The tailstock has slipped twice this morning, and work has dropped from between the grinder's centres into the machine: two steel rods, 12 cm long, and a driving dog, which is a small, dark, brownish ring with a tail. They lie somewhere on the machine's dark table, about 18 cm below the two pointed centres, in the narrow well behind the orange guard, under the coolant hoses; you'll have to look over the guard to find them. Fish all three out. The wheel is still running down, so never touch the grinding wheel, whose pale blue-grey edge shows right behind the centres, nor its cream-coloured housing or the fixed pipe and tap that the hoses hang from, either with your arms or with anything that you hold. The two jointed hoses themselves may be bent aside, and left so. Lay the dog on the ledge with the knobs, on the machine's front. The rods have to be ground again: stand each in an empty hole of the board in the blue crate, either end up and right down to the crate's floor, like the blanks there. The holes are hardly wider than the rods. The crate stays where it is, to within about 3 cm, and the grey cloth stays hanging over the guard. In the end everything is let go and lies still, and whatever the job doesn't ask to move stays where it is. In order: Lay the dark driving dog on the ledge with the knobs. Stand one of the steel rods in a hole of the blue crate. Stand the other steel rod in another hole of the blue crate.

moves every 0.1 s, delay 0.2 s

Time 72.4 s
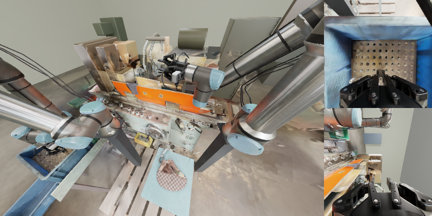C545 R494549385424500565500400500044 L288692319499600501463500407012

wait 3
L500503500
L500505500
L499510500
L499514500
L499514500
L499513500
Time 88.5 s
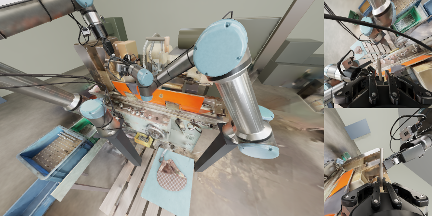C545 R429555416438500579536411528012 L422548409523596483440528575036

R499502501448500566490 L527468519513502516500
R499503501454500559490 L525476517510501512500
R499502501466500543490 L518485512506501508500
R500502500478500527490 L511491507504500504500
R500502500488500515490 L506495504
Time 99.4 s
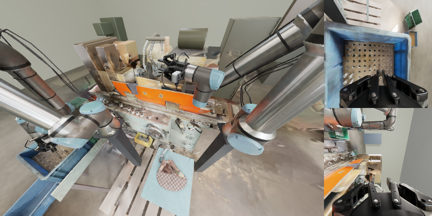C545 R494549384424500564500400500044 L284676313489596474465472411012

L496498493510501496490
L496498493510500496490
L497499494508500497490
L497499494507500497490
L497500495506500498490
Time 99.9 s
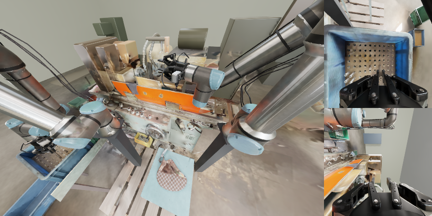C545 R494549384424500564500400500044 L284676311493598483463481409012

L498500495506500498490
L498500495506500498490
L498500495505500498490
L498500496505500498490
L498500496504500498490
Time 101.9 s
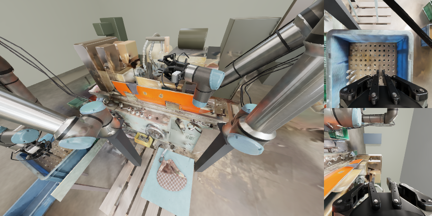C545 R494549384424500564500400500044 L282676307500600500463499407012

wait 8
L500502500
L500503500
L500503500
L501504500
L501505500
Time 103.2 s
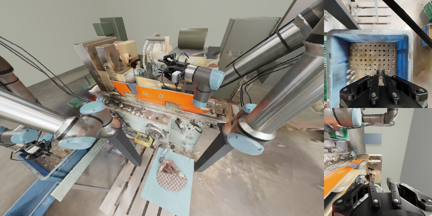C545 R494549384424500564500400500044 L282676307499600500463499407012

L501504500
L501505500
L501505500
L501505499
L501505499
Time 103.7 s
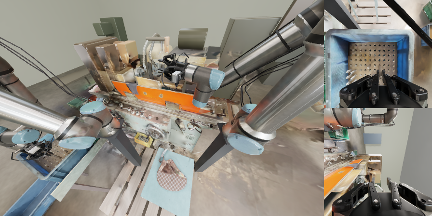C545 R494549384424500564500400500044 L282676307499600500463499407012

L501505499
L501505500
L501504500
L500503500
L500502500
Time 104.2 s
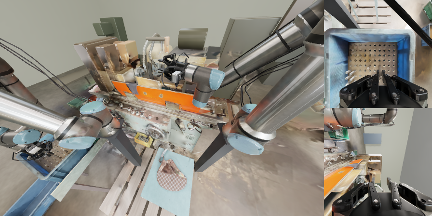C545 R494549384424500564500400500044 L282678307499600500463499407012

L500502500
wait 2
L500504499
L501507499
L501517499500500501490
L501526499
L501533499501500502490
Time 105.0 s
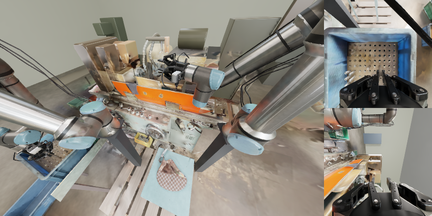C545 R494549384424500564500400500044 L282679307500600500463500407012

L502538499
L502538499501500502490
L502537498
L501530499501500502490
L501523499
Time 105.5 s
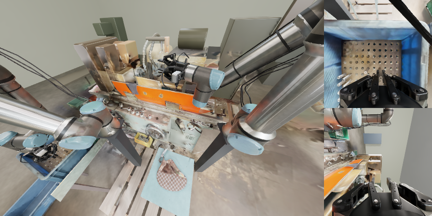C545 R494549384424500564500400500044 L282689307498600500463500407012

L501515499
L500509499
L500504499
hold
hold
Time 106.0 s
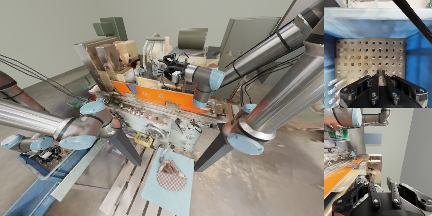C545 R494549384424500564500400500044 L283695306497600501463500407012

hold
hold
L500500500500501500528
L500500500500501500528
L500500500500500500528
L500501500500500500528
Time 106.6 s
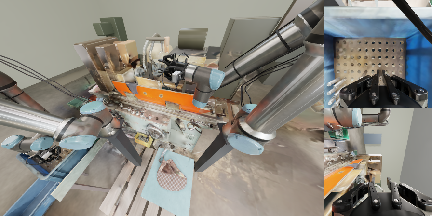C545 R494549384424500564500400500044 L283696306497600501463500407012

L500494500500500500520
L500487500
L500467500
L500449500
L500435500
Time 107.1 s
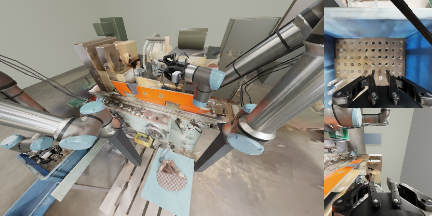C545 R494549384424500564500400500044 L283695306497600501463500407040

L501426500
L501427501
L501430501
L501443501
L501455500
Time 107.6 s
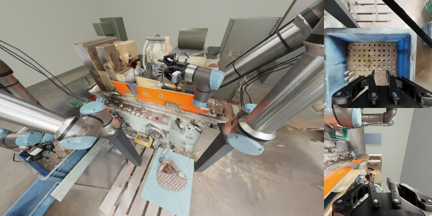C545 R494549384424500564500400500044 L282677306497600501463500407040

L501471500
L501482500
L501490500
L501495500
L500497500
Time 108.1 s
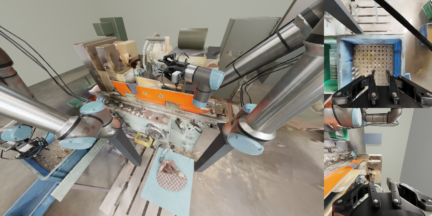C545 R494549384424500564500400500044 L283664306497600501463500407040

hold
hold
hold
hold
hold
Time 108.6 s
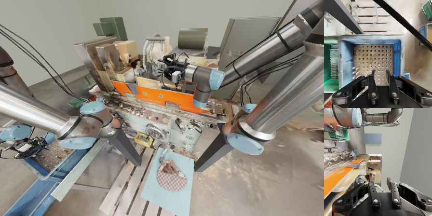C545 R494549384424500564500400500044 L283663306497600501463500407040

hold
hold
hold
hold
hold
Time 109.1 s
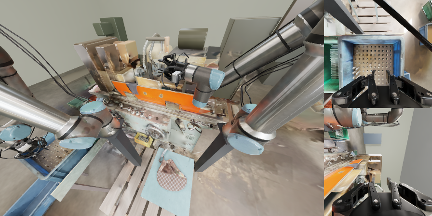C545 R494549384424500564500400500044 L283663306497600501463500407040

hold
hold
hold
hold
hold
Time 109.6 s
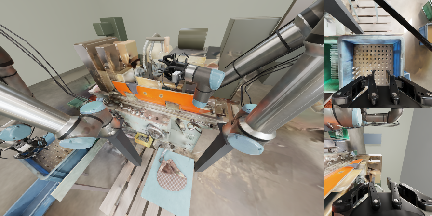C545 R494549384424500564500400500044 L283663306497600501463500407040

done
